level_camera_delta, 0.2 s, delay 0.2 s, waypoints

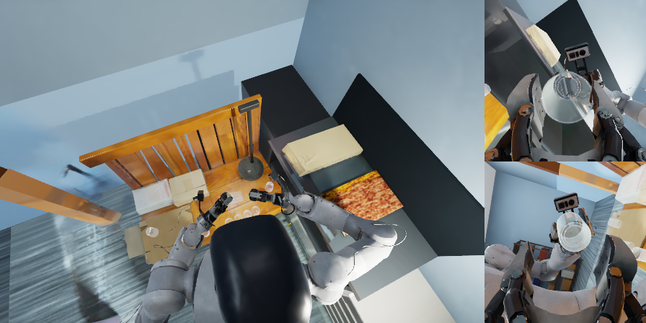R 29 968 283, -98 -7 16, -2 96 29, 75. L -66 976 274, 70 -23 67, 16 -86 -48, 53. Camera 1359, -1 91 42, 100 1 0

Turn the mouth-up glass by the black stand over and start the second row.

R488500494496503504501 L503490493501500495460
